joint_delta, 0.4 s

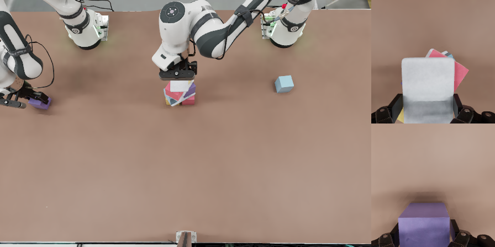R joints 2 13 -23 -151 17 162 -27, 382 -704 33, -1 1 -100, -18 -98 0, 69. L joints -35 25 -25 -99 12 121 -65, 359 -18 205, -1 1 -100, 0 -100 -1, 73. Camera 856 27 1053, -33 -2 -94, 0 100 -2

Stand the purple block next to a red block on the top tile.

R499493502495499504502444 L497508502505504504497459
